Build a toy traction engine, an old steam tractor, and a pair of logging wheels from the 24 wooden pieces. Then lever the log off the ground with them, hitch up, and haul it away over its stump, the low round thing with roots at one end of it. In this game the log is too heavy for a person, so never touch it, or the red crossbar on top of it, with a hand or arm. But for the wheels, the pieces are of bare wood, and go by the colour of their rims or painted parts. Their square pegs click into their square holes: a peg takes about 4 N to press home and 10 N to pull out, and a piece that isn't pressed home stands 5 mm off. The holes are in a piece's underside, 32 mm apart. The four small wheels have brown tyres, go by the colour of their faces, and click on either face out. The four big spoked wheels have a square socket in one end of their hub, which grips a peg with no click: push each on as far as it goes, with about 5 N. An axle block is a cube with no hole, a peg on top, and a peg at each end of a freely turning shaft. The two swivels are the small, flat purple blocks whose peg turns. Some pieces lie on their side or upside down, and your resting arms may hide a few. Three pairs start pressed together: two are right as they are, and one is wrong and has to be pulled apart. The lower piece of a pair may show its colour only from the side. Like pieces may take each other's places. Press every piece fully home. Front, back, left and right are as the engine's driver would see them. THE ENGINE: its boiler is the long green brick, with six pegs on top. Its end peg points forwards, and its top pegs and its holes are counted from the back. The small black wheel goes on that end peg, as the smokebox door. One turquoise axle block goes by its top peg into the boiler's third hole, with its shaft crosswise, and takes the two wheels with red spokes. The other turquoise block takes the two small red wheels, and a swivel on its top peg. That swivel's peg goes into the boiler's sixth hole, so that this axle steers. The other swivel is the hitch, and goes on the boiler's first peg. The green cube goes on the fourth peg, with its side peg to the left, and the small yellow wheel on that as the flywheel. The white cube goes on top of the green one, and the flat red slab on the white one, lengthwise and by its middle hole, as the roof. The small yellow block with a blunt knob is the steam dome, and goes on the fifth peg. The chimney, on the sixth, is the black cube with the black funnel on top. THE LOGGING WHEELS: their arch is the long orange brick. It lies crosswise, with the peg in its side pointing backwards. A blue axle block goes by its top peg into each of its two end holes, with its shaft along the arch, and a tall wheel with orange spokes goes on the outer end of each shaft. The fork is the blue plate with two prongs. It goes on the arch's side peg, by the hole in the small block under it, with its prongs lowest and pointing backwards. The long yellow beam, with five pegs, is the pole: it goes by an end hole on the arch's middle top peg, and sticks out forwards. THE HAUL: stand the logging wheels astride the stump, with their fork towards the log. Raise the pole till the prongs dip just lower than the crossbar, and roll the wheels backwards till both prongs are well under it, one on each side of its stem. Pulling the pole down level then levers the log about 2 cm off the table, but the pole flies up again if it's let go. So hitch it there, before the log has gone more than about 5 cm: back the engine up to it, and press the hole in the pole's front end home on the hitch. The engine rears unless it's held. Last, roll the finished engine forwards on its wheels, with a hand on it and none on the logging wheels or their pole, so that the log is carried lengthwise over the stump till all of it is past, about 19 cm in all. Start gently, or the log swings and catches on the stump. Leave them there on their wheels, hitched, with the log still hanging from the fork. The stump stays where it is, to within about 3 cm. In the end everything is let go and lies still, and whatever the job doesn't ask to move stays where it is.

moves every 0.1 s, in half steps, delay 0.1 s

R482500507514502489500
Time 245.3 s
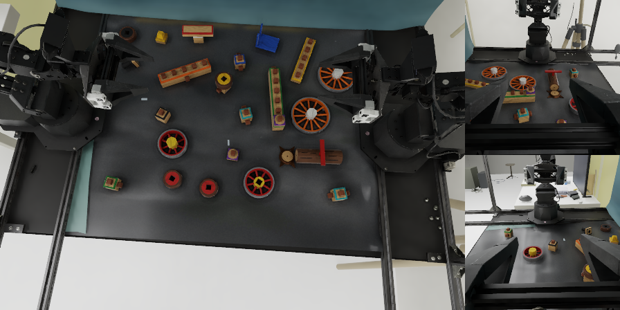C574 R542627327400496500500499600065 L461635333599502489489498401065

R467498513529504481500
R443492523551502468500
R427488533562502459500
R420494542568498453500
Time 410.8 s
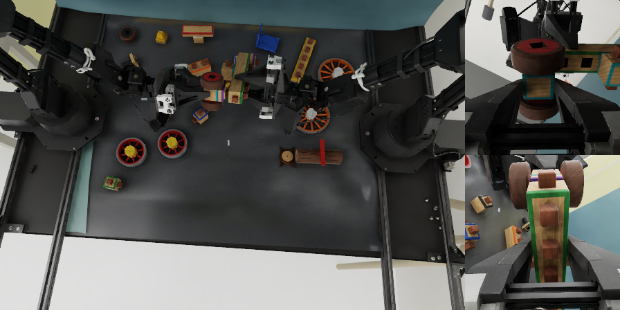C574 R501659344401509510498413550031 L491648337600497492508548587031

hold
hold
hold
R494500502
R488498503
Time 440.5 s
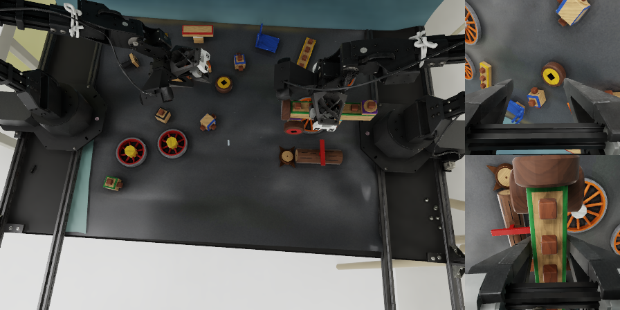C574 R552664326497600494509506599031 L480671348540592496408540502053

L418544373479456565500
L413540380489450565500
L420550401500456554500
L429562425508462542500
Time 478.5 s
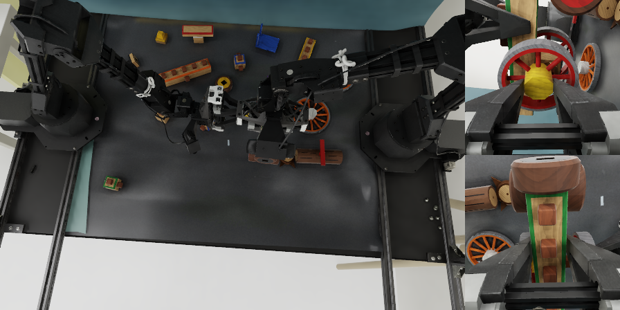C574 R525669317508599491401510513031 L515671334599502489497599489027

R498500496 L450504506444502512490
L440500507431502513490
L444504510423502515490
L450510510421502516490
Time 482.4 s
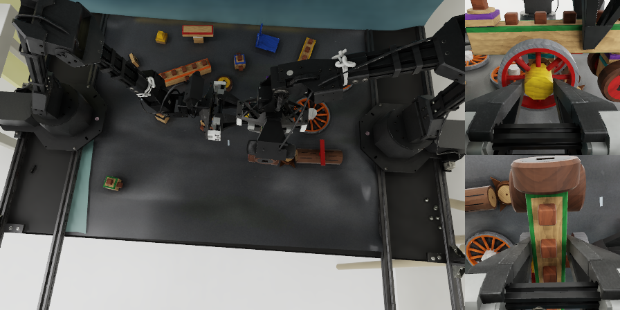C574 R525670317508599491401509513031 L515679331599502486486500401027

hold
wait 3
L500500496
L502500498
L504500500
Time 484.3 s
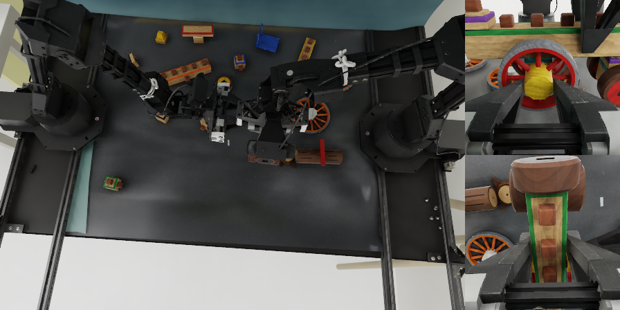C574 R525670317508599491401509513031 L518679330599502486486500401027

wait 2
L506504500
L512506499500502502490
L514504499
L514506499
L516504497
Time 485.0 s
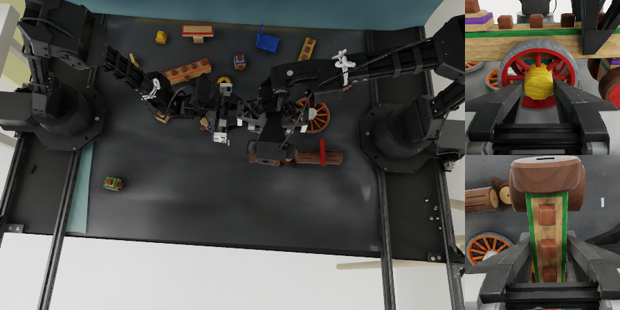C574 R526670316509599490401510513031 L520680330599503485485500401027

R494498502 L518502499
R492498502 L520500499
R490496502 L520498499
R488496503 L516492499
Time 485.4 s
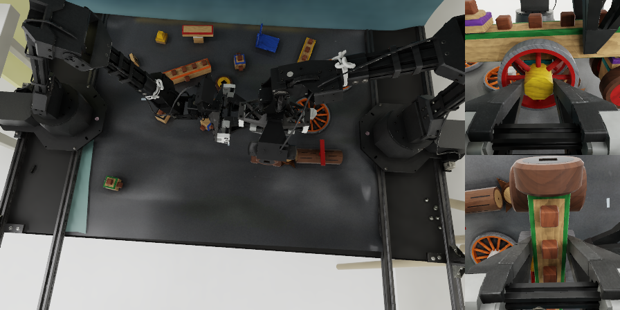C574 R527670316511599490402512513031 L522681330599504485485501401027

R486494501502498506490 L512484501
R486494503502498506490 L508486502
R486496503502498506490 L508484502
R486494505500498506490 L498484502
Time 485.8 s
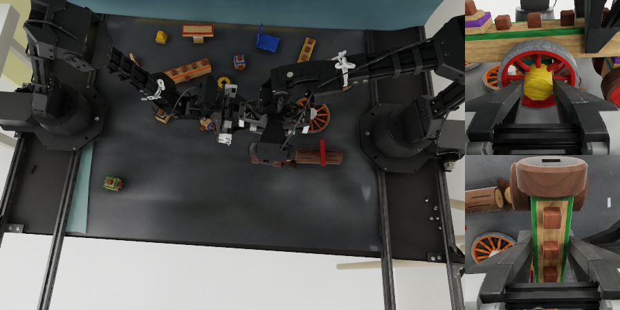C574 R527670316511599491402512514031 L522681330599505485485501401027

R486494503500498506490 L490484502498500494490
R486496503500498506490 L482484503498500494490
R488496503 L476484505
R492494502 L482486503
R498496502 L488486503
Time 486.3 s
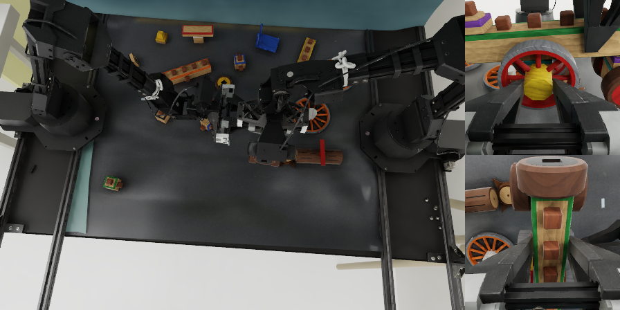C574 R525670316508599491401509512031 L520681330599503485485500401027

L492490500
L492492500
L494490500
L492492500
L494490500
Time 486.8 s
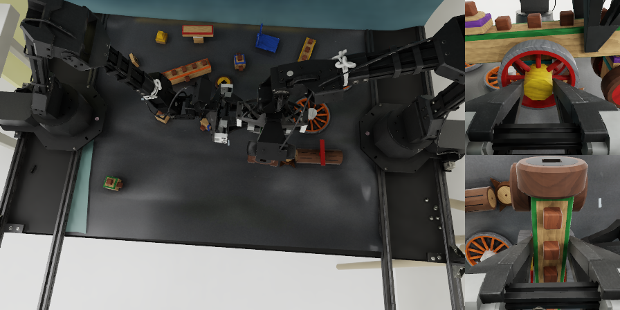C574 R524669316507599491401509512031 L519680330599503485485500401027

R504502500 L498494500
R504502500 L500494500
R504504500 L500494502
R504504500 L500496498
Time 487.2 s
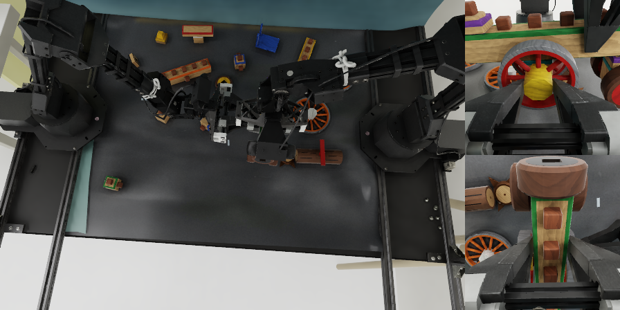C574 R524669317507599491401509512031 L519680330599503485485500401027

R504504500 L500494498
R504502500 L500496500
R504502500 L500494500
R504504500
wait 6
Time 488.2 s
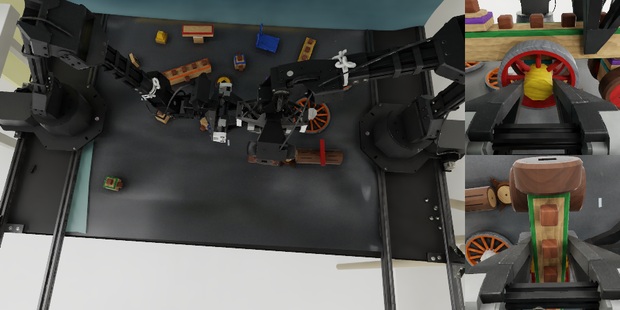C574 R525669316508599491401509512031 L519679330599503485485500401027

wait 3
L510496500
L518492497
L522490495500500502490
L524492495
R496498500 L524490495498500502490
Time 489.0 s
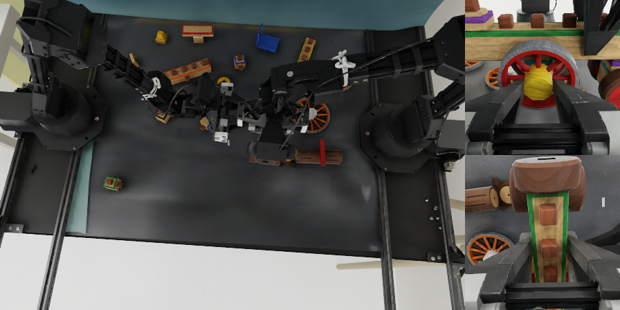C574 R526670317509599491401511513031 L520680330599505486485500401027

R494498500 L526490495
R492496500 L528488495498498500490
R488496501 L528488495498498500490
R486494501500498506490 L522490493
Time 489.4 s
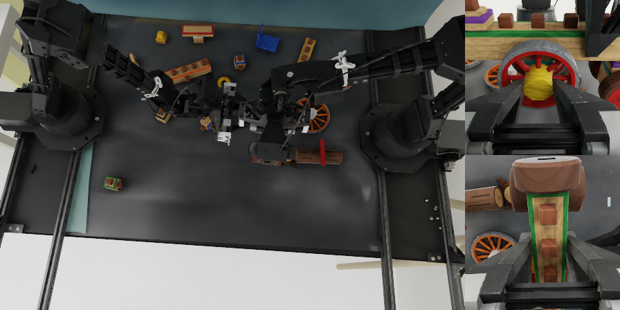C574 R527670316512599490402513514031 L522680330599508486486499401027

R484494501500496508490 L516492495500500500490
R482494501500496508490 L514492497
R482494503500496508490 L514490497
R482494501500496508490 L502492498
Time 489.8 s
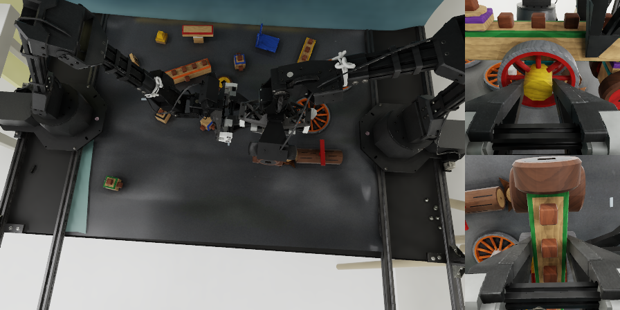C574 R527670316512599490402513514031 L522680330599509486486499401027

R482494501500496508490 L494490496
R482494501500496508490 L482492499
R484494501500496508490 L476492501
R490494498 L484492499
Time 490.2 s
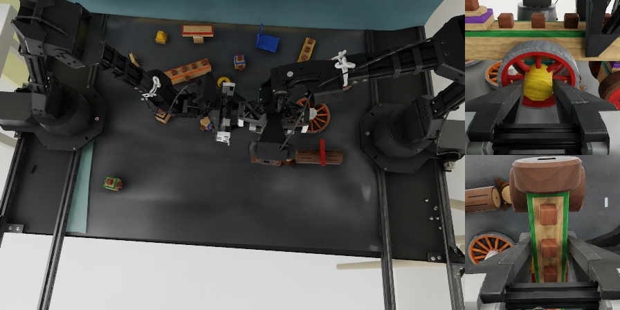C574 R525670317508599491401510512031 L519680330599508486486499401027

L494498500
L500498498
hold
hold
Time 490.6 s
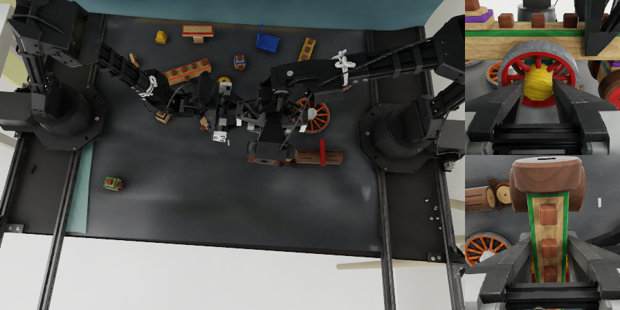C574 R524670317507599491401508512031 L519679330599508486486499401027

L502498498
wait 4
L502500498500500500514
L500502498500500500510
L502500498500500500508
L500508504
L500508506
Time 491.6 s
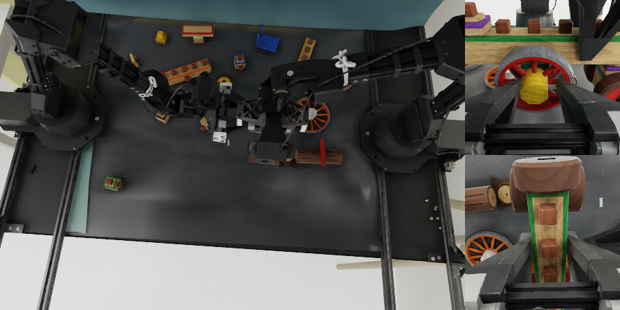C574 R525670317508599491401509512031 L519678329599506486486499401036

L500508504
L500508502
L500508502
L474506503
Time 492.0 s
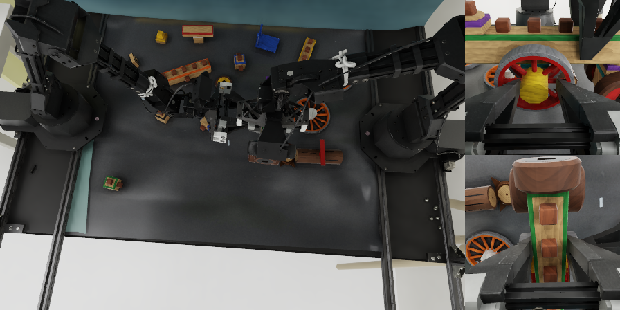C574 R525670317508599491401509512031 L519678329599507486486499401036

L450504506
L436500507
L434496509
L456498508
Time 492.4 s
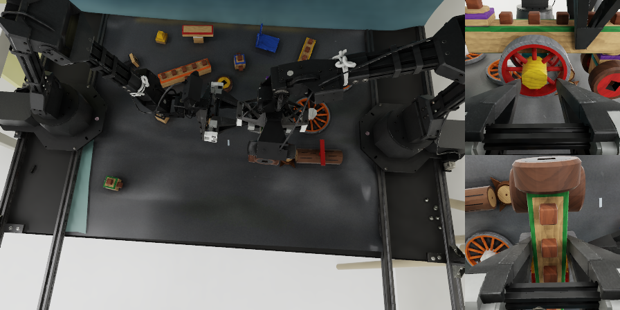C574 R525670317508599491401509512031 L511678329599507486486498401036

L476500509
L490502508
L492504508
L492504508
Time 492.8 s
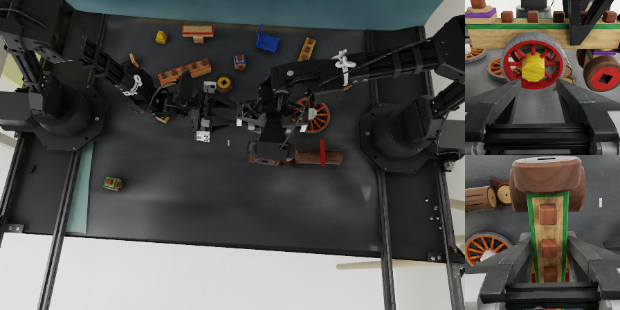C574 R525670317508599491401509512031 L509678329599507485485498401036

L492504508
L494502508
L498500506
hold
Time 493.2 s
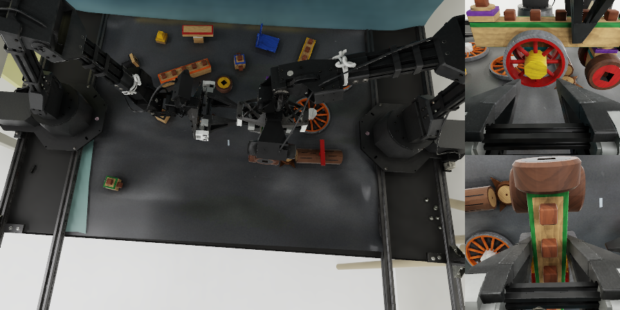C574 R525670317508599491401509512031 L508678330599507486486498401036

hold
hold
hold
R500500506502520498490 L462500502500500500470
R501500512502538498490 L424496505500500500470
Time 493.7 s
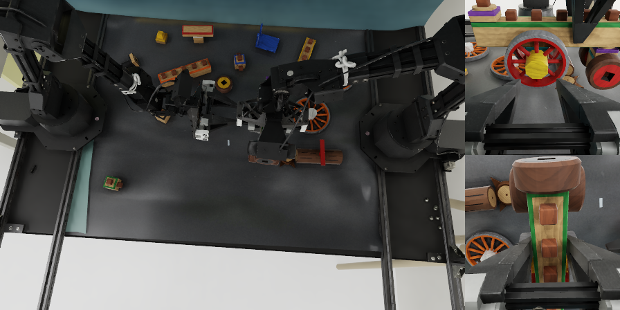C574 R525670317508599491402509516031 L506678331599507486486498401024

R499500520504560498490 L400492508500500500482
R499500528504576496490 L392490511
R500498534504584496490 L402496510
R500500534506586496490 L412498508
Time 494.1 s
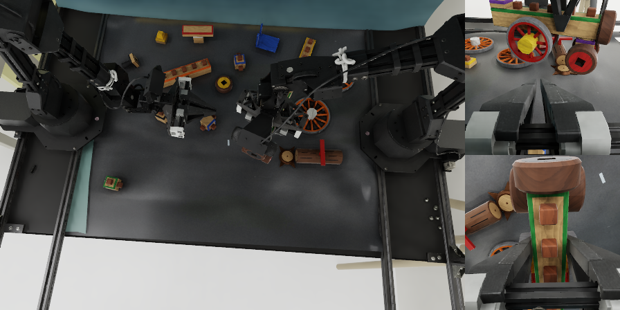C574 R525670320506599489419511557031 L488676332599507486486498401002

R499500532506586498490 L448502504
R497498530506586498490 L476504501
R497498532504586500490 L492508500
R499500532504586500490 L498506500
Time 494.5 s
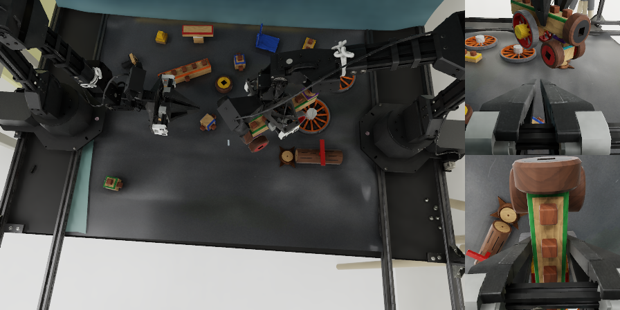C574 R525670324503599490462510592031 L482675333599506486486498401002

R499498532504588500490 L498508500
R501498532506586500490 L500508500
R501498532506586500490 L500506500
R499498532506586502490 L500508500
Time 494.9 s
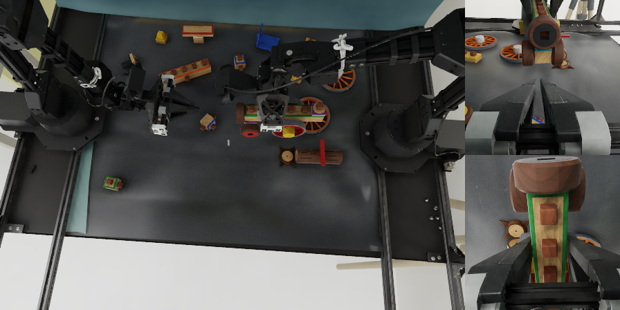C574 R525670328499600492518508598031 L482675333599506486486499401002

R501498534504586502490 L500506500
R501496534504586502490 L500506500
R501496534504586502490 L522504497502500498500
R501494534506586502490 L548504496502498494500
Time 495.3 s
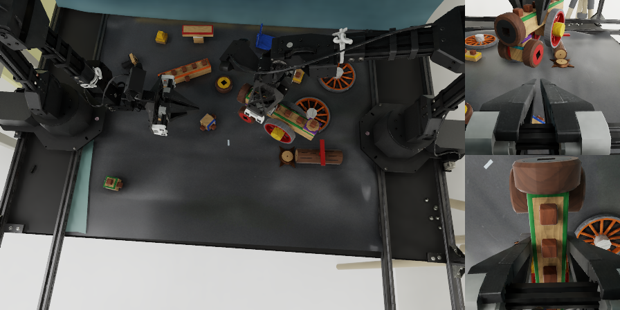C574 R524670333496600495567506574031 L482677333599507486486499401002

R501494532506586504490 L584502490503498488500
R501494532506586504490 L607500483503498486500
R501496532506584504490 L607498479503498488500
R503496534504582504490 L597496482502498492500
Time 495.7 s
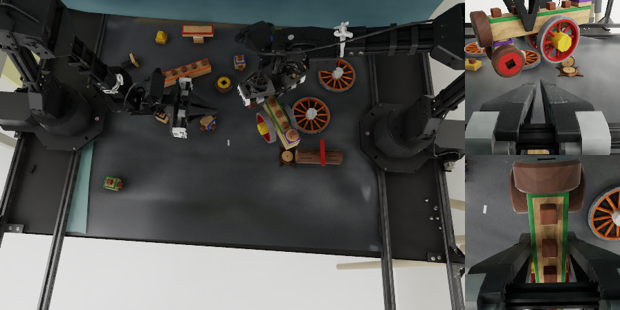C574 R524670338494600501596505526031 L498678333599502489489502401002

R503496528504564502490 L579494484
R501494522504548502490 L565492487
R501494514504524502490 L540488490
R498496510504508502490 L522488489
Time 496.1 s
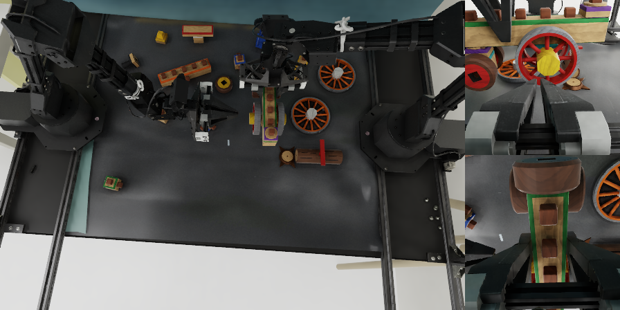C574 R524670342495600503600505494031 L508679331599502490490502401002

R498494508 L510488490
R498494506 L508488490
R498494506 L508488490
R498494506 L508488490
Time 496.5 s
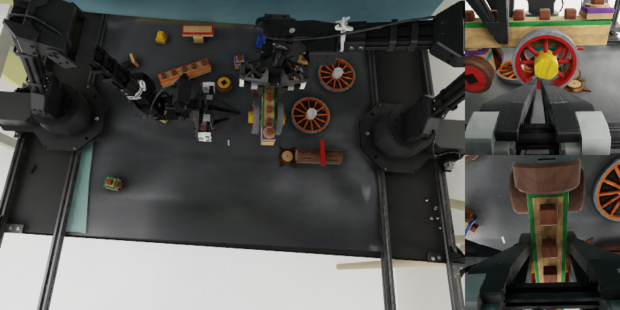C574 R524670342494600504600506493031 L509679331599502490490502401002

R498496504 L506488492
R498496504 L504492494
L502496498
L500494500
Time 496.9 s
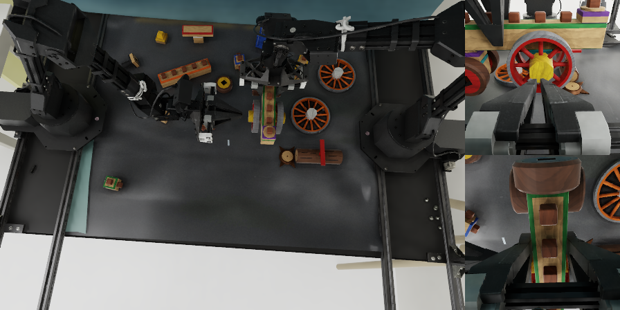C574 R524670342494600505600506493031 L510678330599501489489502401002

hold
L500496498
L500496500
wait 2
L508498498
L518496497
L524498497
L524502497500498498500
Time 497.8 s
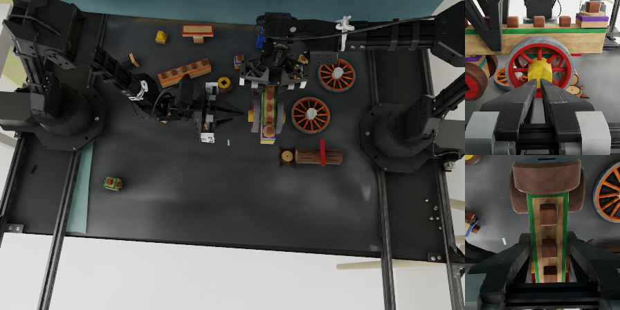C574 R524670343494600505600506493031 L512677330599499489489502401002

L520508499
L518514499
L518512499
L520512499
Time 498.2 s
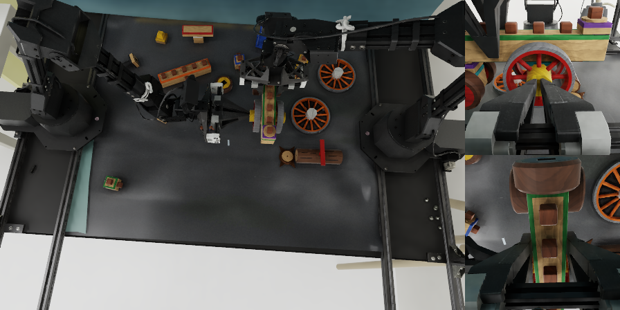C574 R524670343495600505600505494031 L515677330600498490490502400002

L520510499
R496502498 L522508499
R494502498 L522506499
R492502496 L524504499
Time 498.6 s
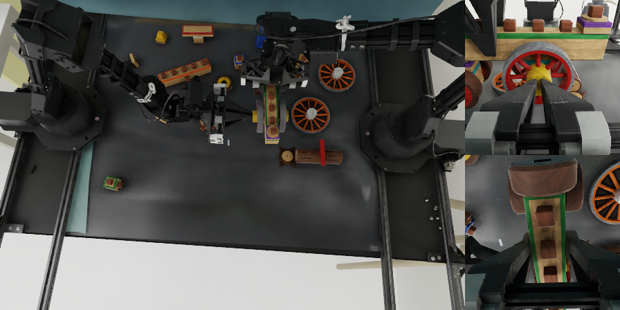C574 R525670343496600505600504495032 L517678330600500490490502400002

R492500496 L520500499
R492500496498504504490 L516498499
R490500496498504504490 L514496499
R490500494498504504490 L512498501
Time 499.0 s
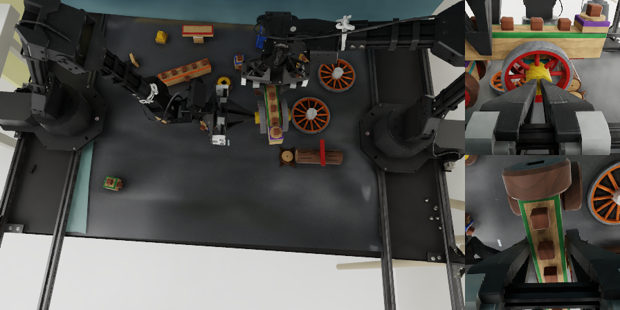C574 R525670343497600505600504495032 L518678329600500490490502401002

R488500497498504506490 L496498502
R488500497498504506490 L482496503
R488500497498504506490 L466498503
R492500496 L458500502
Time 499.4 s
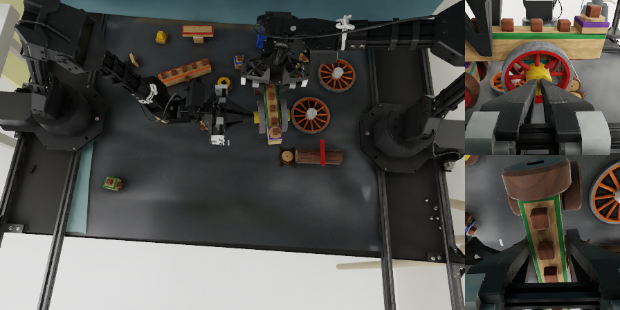C574 R524670343494600505600506492032 L516678329600499490490502401002

L456502502
R504500498 L458502502
R504500500 L472502503
L484504501
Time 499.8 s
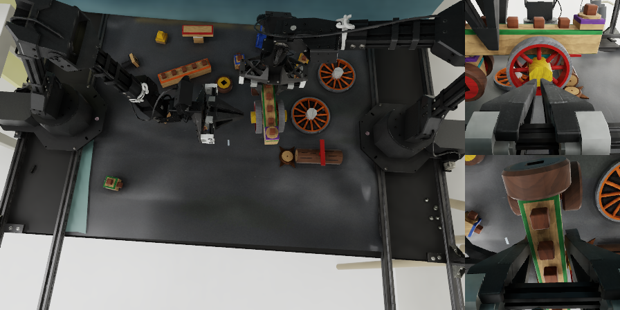C574 R523669343493600504599507492032 L510677330600498490490502400002

L490506500
L494504500
L494506500
L494504500
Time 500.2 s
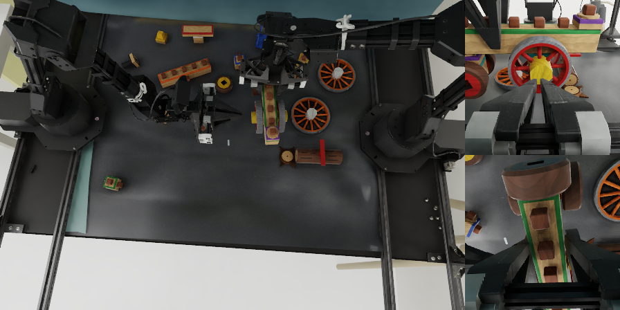C574 R524669343494600504599507492032 L509678330600498490490502400002

L496502500
hold
hold
hold
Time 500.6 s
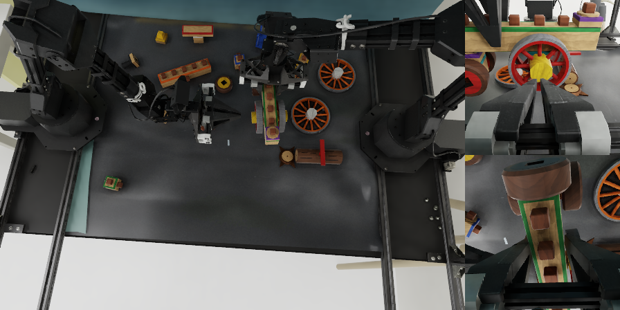C574 R524669343494600504599507492032 L509678330600499490490502400002

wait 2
L489478523500496502500
L476456545500492504500
L451434576500484506500
L432422603500476508500
R483500489500480498490 L409426610498472510500
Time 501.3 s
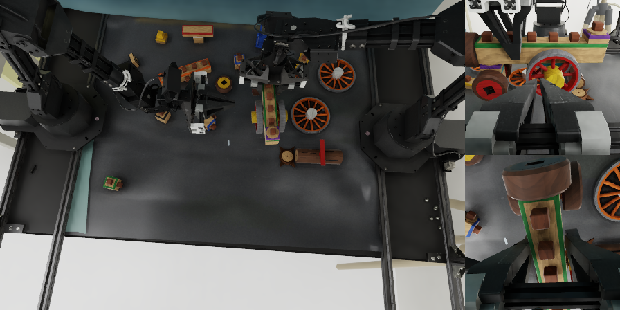C574 R524669343494600504599507492032 L502667340600501497497502400002

R465498478498462498490 L395434605498470510500
R442498457496440498490 L382454593499470512500
R427504439496424496490 L376470584499472512500
R421506425494416496490 L397488563499476512500
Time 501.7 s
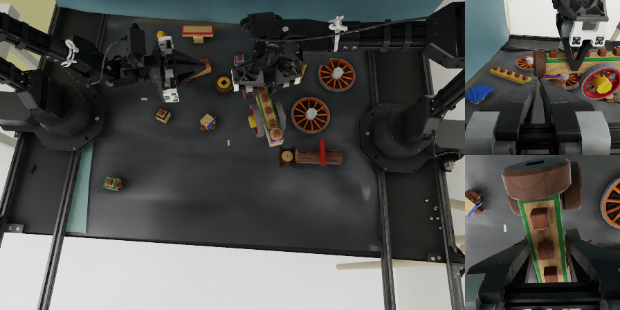C574 R516667338493600501597507525032 L481655356599506514514502401002

R422506421494414498490 L418502548498480510500
R428508419494414498490 L457512524498490508500
R430510417494414498490 L483516517498494506500
R436512411494414498490 L498514508498498506500
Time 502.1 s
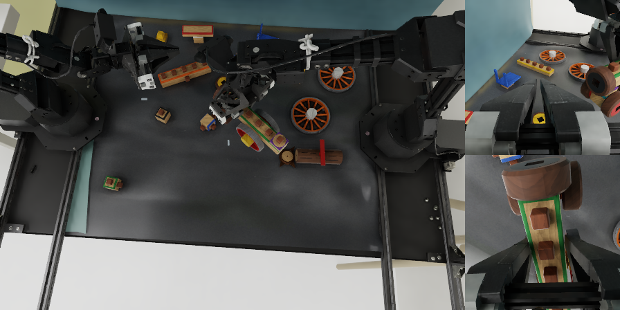C574 R504667324494600495569508572032 L471653361597508521521503402002

R440512409494414498490 L502514508498498506500
R448516404492414500490 L502512508
R450520402492414500490 L504512510
R460542410492424500490 L504510508
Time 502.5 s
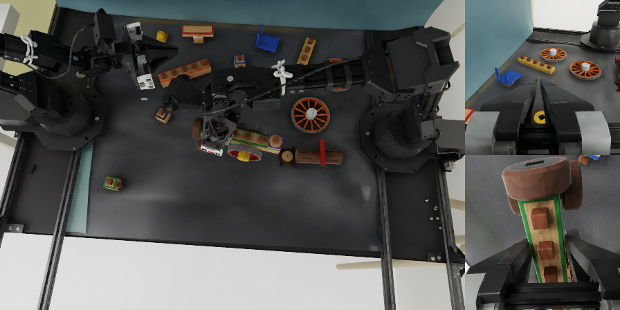C574 R496669309498599490521510597032 L470654361597509522521503402002

R466560419494434500490 L504506504
R482568449496462500490 L502500504
R491568472496484500490 L502498502
R498544490 L502496502
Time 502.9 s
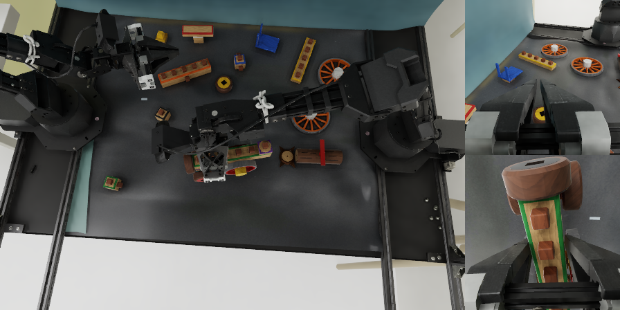C574 R492679299501599488493512599032 L470655362597511522522503402002

R502530498 L502496500
R504516498
R504512498
R504512498
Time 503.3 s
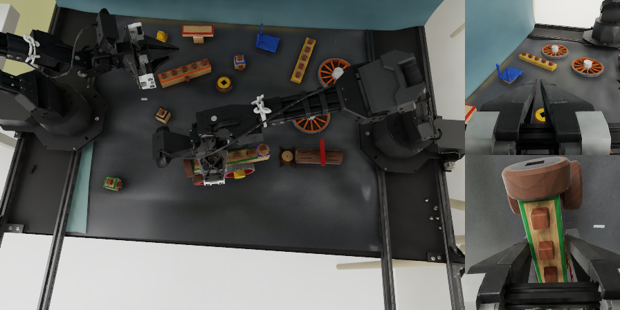C574 R492681299501599487492513599032 L470655362597511522522503402002

R504512498
R502510498
R502506500
hold
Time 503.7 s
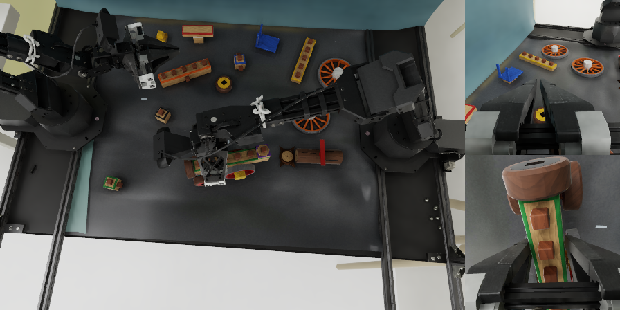C574 R493682298502599487492513599032 L471655362597511522522503402002

hold
hold
hold
R500514502 L497504528496486500540
R502530500502500498490 L493508558494470502540
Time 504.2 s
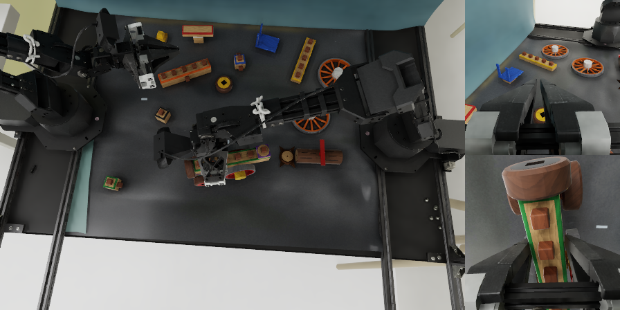C574 R493683299502599487492514599032 L470655363596511524524502403015

R502530500 L478522597488448509540
R502524500 L465534622485434513521
R498510500 L448556626475426521508
R498500498500500502490 L433568621471422523500
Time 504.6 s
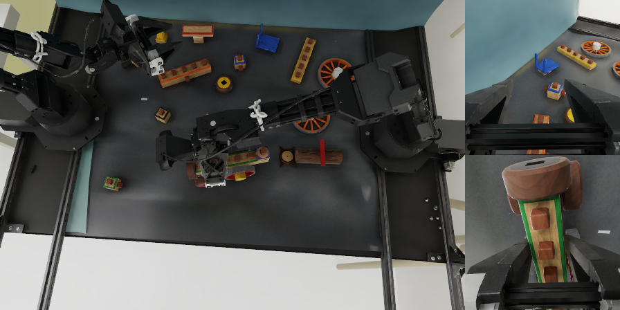C574 R493687299503599487493513599032 L465660381581521554556499417054

R498496498500500502514 L422582596463426528500
R498496498500500502512 L415590574459428528500
R500496498500500502510 L416602546451434528500
R500496498 L417608528447436526500
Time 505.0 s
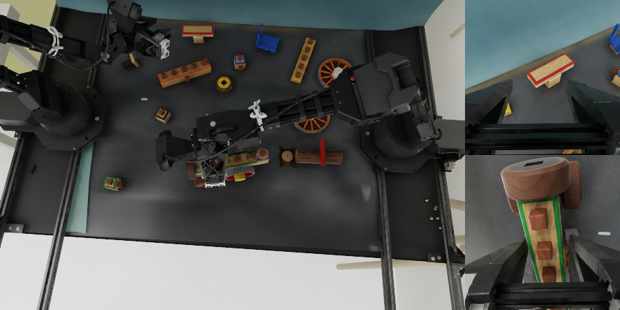C574 R493687299502599487493513599043 L451675394546548575586497448054

R500468500 L439604523453450520500
R498436502 L457598526461462516500
R494418502 L479578533476478509500
R492408504 L492558536488490505500
